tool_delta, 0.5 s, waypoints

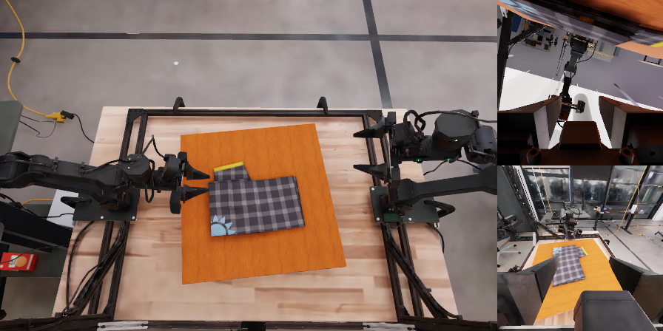R 261 650 330, -94 33 13, 13 0 99, 80. L -126 829 315, 99 14 -2, -2 28 96, 43. Camera 1024, 0 91 41, 100 0 0

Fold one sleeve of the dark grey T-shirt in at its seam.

R500500500 L504542664481550525499
